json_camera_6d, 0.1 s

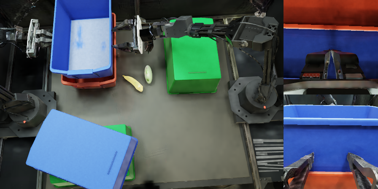R -109 -223 991, -96 13 25, -5 -95 30, 64. L -331 -216 994, 97 4 24, -5 -94 34, 0. Camera 1061, -1 -31 -95
{"right": {"position": [-0.109, -0.223, 0.991], "rotation": [-0.281, -0.276, -0.919, -0.045, -0.953, 0.300], "gripper": 0.064}, "left": {"position": [-0.331, -0.216, 0.994], "rotation": [-0.241, 0.343, 0.908, -0.049, -0.939, 0.341], "gripper": 0.000}}

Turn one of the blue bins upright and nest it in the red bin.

{"right": {"position": [-0.118, -0.200, 0.995], "rotation": [-0.262, -0.271, -0.926, -0.082, -0.950, 0.301], "gripper": 0.063}, "left": {"position": [-0.317, -0.201, 1.007], "rotation": [-0.207, 0.367, 0.907, -0.010, -0.928, 0.373], "gripper": 0.000}}
